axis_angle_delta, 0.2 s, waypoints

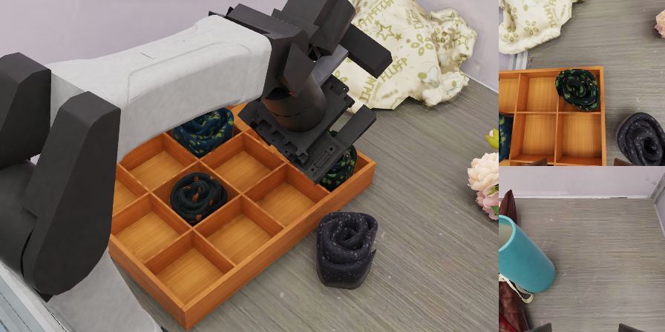R 329 -302 216, 72 0 -70, 0 -100 0, 74. L 308 377 133, 54 14 -83, 2 -99 -16, 74. Camera -121 2 701, 48 51 -72, 73 -68 1

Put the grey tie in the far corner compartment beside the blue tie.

right position: 0.0 0.0 0.0; rotation: -0.28 0.86 -0.43 0.1
left position: -2.9 -5.7 0.0; rotation: -0.22 -0.84 0.49 4.7
